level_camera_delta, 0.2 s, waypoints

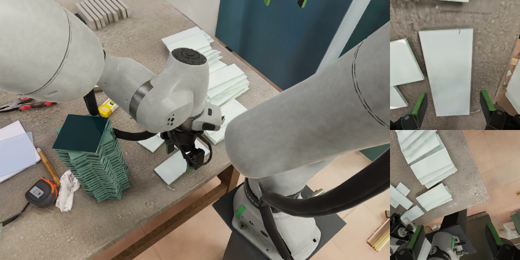R 227 388 684, -14 99 -7, 97 15 17, 91. L -39 686 401, -9 99 -9, 68 -1 -74, 81. Camera 710, 0 80 59, 100 -1 0

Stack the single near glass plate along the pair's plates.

R500500500 L499513503502500499499
